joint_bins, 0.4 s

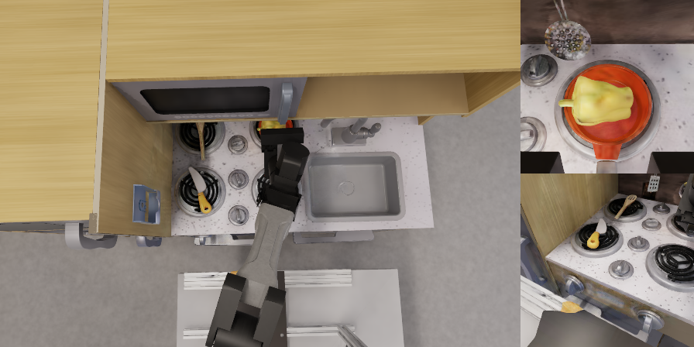R joints -21 107 62 -1 -15 -14, 433 -129 53, 72 1 -69, -1 -100 -2, 16. Camera 225 -72 995, 18 -1 -98, -6 -100 0

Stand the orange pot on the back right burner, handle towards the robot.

128 128 128 128 128 128 0
